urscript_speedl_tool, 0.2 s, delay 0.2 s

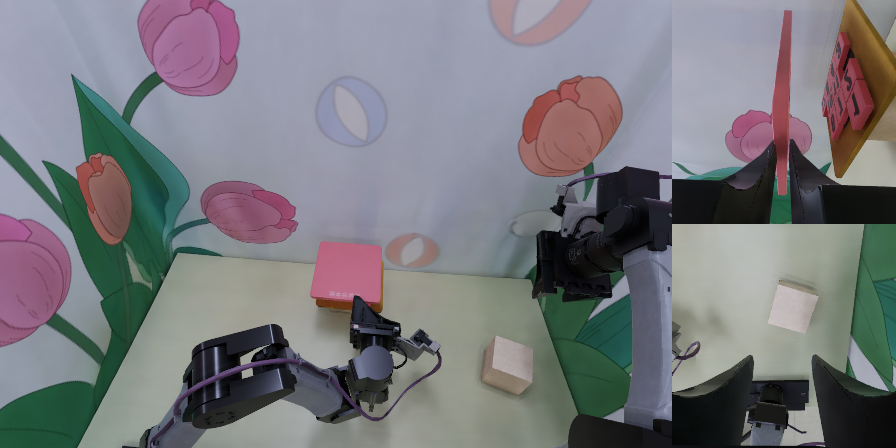R 383 511 345, 4 90 43, 99 1 -12, 49. L 60 661 416, 11 -1 99, 3 100 1, 10. Camera 815, 1 71 71, 100 -1 0

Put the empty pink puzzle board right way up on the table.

speedl(in_tool([0.000, 0.000, 0.000, 0.00, 0.00, 0.00]), a=5) # right
rq_move(109) # right
speedl(in_tool([0.033, -0.061, -0.014, 0.05, 0.14, -0.68]), a=5) # left
rq_move(255) # left
